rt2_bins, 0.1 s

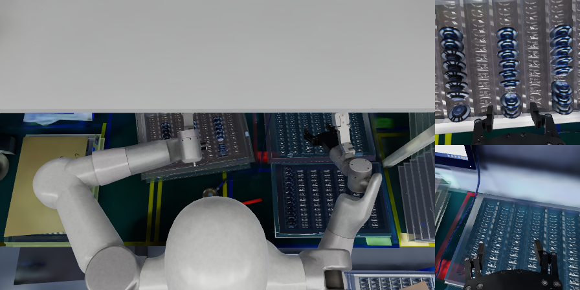R 459 -335 170, 79 21 -58, 26 -97 0, 71. L 414 93 124, 30 4 -95, 15 -99 1, 54. Camera 36 4 1222, 33 0 -94, -1 -100 -1

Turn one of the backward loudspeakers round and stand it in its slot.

0 128 128 128 128 128 128 0 127 127 125 128 128 128 65
